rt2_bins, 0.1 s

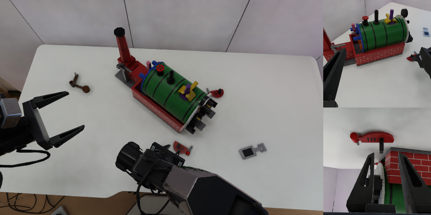R 286 -21 45, 51 -33 -79, 49 87 -5, 32. L 319 231 277, 55 -83 -14, -83 -55 0, 97. Camera 146 11 729, 39 1 -92, 4 -100 0

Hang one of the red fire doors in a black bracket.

0 130 127 123 128 128 128 173 128 128 128 128 128 128 0
